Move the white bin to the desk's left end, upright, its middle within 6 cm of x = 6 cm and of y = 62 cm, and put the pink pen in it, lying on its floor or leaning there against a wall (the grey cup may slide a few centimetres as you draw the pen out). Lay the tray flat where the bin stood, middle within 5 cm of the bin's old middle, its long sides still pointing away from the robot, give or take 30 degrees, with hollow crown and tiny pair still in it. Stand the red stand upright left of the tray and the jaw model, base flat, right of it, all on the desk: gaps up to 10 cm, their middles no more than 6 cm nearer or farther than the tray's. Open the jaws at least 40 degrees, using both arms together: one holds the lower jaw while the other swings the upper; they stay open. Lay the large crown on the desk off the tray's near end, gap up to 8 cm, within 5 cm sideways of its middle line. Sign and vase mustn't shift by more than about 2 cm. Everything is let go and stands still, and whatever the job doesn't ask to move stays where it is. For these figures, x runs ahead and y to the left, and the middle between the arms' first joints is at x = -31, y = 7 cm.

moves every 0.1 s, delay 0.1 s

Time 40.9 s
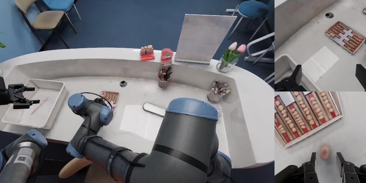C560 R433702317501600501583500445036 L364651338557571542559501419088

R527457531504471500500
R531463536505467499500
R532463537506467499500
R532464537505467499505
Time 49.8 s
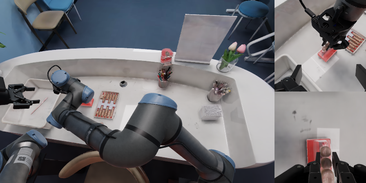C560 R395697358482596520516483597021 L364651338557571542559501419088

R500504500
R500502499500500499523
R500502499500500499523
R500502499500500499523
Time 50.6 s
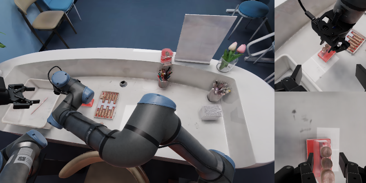C560 R395698358482596520516482597045 L364651338557571542559501419088

hold
R504486497
R508471495
R527456498498503500500
R542453504497507499500
R558460512496511498508
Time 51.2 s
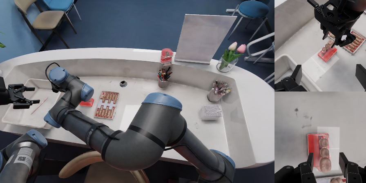C560 R403686358484597519520484597045 L364651338557571542559501419088

R562468516497513497508
R566473518497513497512
R566473518496513497505
R566473518496513497509
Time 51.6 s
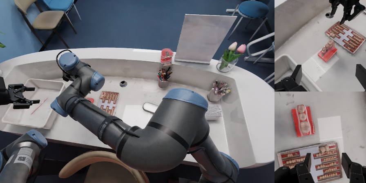C560 R426676364491598517534487593057 L364651338557571542559501419088

R566473518496513498505
R566473518497513498508
R567473518496513498500
R566474518496513497508
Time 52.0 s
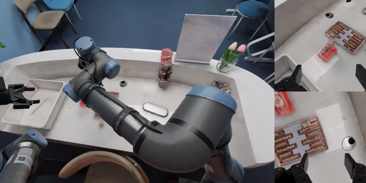C560 R450667370497599513549491587065 L364651338557571542559501419088

R566473518496513497505
R565472519497513497509
R566472519496513497505
R566472518496513497509
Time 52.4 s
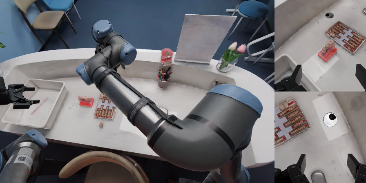C560 R474658377503600507562492578074 L364651338557571542559501419088

R566472518496513498505
R565473518497513498509
R566474520497513498505
R564479522497512497508
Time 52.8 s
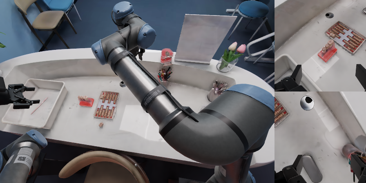C560 R498648384507600502574494567084 L364651338557571542559501419088

R563485525496512497500
R557492526498507498500
R554494526499503499500
R550499526
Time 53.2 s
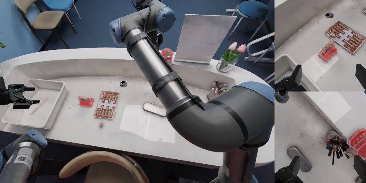C560 R519644393509600498580494559087 L364651338557571542559501419088

R550500528
R544503526
R539503524
R522502514
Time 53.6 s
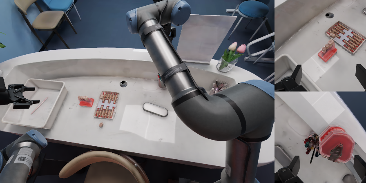C560 R535644403509600498580494559087 L364651338557571542559501419088

R510501506
hold
hold
R501510500
R501521501500499501500
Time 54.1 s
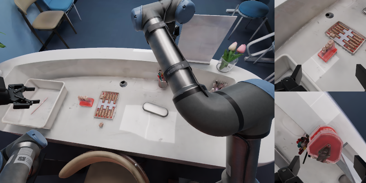C560 R538646404510600498580494559087 L364651338557571542559501419088

R501525500
R502519500501498501500
R502515499
R502514499
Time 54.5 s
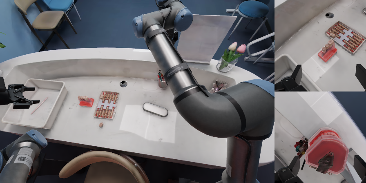C560 R538655404509600498579494561087 L364651338557571542559501419088

R502513499
R503513500
R503507500
R502501500
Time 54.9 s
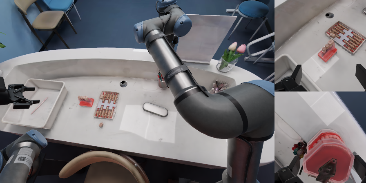C560 R538660404509600498579494561087 L364651338557571542559501419088

R501498499500500500460
R501498499500500500460
R501498500500500500460
R501498500500500500460
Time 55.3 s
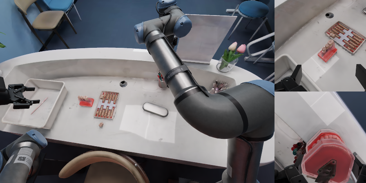C560 R538660404509600498579494561075 L364651338557571542559501419088

R500498500500500500460
R500499500500500500460
R500493500
R500487500
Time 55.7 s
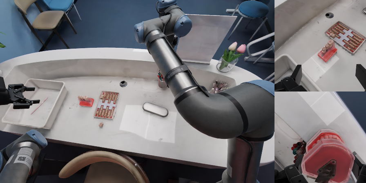C560 R539659404509600498579494561075 L364651338557571542559501419088

R500483500
R500482500
R500489500
R500496500
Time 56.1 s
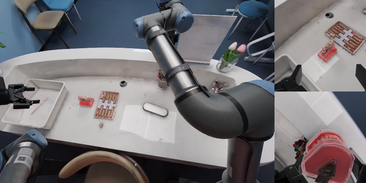C560 R539652404509600498579494561075 L364651338557571542559501419088

hold
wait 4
R488500489500497500490 L514501499501501497500
R476499478500494500490 L527503499502502495500
R461497464500490500490 L541503499503503493500
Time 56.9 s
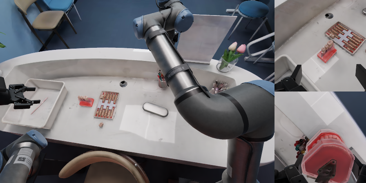C560 R535653401509600498577494563075 L369652338559569542558500419088

R456495459501489500490 L543504499504503493500
R452498456500481500490 L546503498504504492500
R452499456501473500490 L545504498504504492500
R452502457500467500490 L546503498504504492500
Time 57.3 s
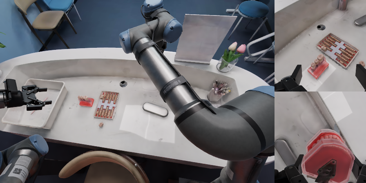C560 R518653385509600500561494579075 L385653337567561543554499416088

R451503457501467500490 L546504498504503493500
R451504458500468500490 L545504498504503493500
R451504458500468500490 L543504498503503493500
R452504458500467500490 L542504498503504493500
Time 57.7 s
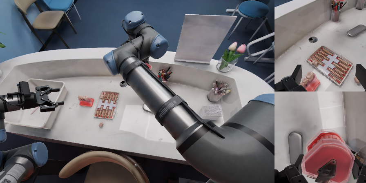C560 R500656370509600504524494597075 L401654337573552543551499414088

R452505457501467501490 L541504498503504493500
R452505457501467501490 L541505498503504493500
R451504457500468500490 L541505498503503493500
R456503463500471500490 L543506498503503493500
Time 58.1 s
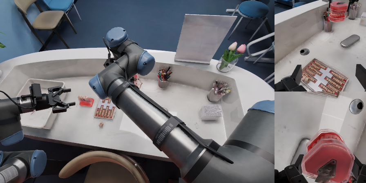C560 R483658354506600507482494598075 L416655336580543541546499411088

R463503468500475500490 L544506498504503493500
R480501482500486501490 L545505499504504493500
R491499492500495500490 L545504499504504493500
R500498499 L544504500503504493500
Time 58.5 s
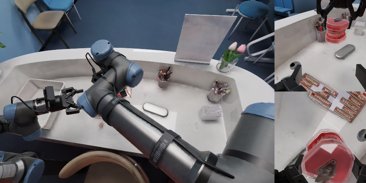C560 R473659346504600508461494592075 L433657336585534539542499409088

L544505500504503492500
L543506503503503494500
R499498500 L542507504503502495500
L537507508
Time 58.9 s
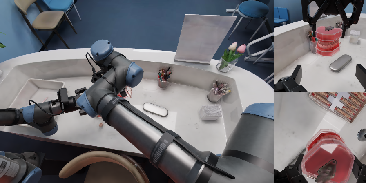C560 R474659346505600508461494592075 L448659337589525537538500408088

L534508510
L520505508
L509502504
hold
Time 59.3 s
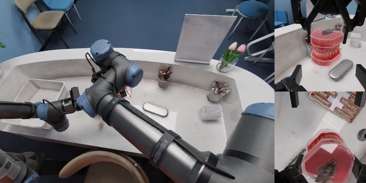C560 R473659346505600508461494592075 L457661339590524537538500408088

hold
L509503504
L519506508
L525509510
L524508510
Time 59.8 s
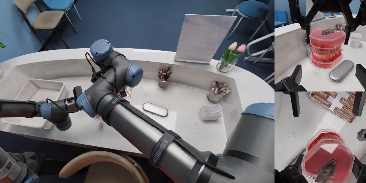C560 R473659346504600508461494592075 L462663341590524537538500408088

L520507509
L518506508
L517505507
L517505506
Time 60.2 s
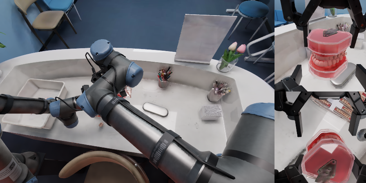C560 R473659346504600508461494592075 L469665344590524537538500408088

L517505506
L516505507
L511503505
L505502502
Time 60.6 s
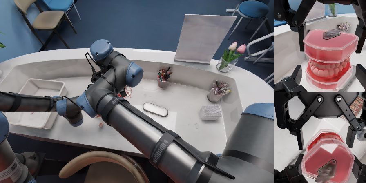C560 R473659346504600508461494592075 L475666347590524537538500408088

L500501500499501500460
L500500500499501500460
L500500500499501500460
L500499500500500500460
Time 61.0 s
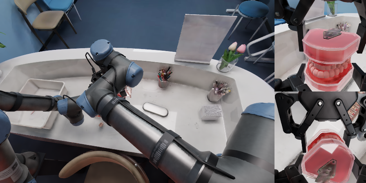C560 R473659346505600508461494592075 L475667346590524536538499407075

L500499500500500500460
L500499500500500500460
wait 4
R501499500500500504490
R502498500501500508490
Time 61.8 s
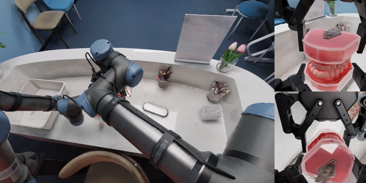C560 R473659346504600508461494592075 L475667346590524536538499407075

R504497499501500513490
R504496499501500514490
R506496499501499517490
R507495499501500518490
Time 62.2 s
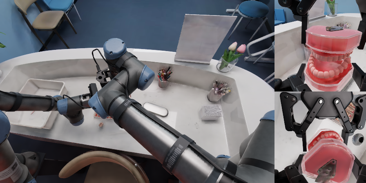C560 R475657346486599510463486592075 L475667346590524536538499407075

R508495499501500521490
R509495499501500521490
R509496499501500522490
R510497499501500522490
